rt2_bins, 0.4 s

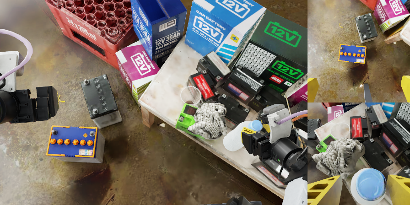R 226 -281 238, 72 26 -64, 31 -95 -3, 51. L 275 261 388, 45 2 -89, 3 -100 -1, 94. Camera 69 0 892, 35 -2 -94, -6 -100 0

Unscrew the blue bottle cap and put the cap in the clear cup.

0 128 128 128 128 128 128 174 128 128 128 128 128 128 0
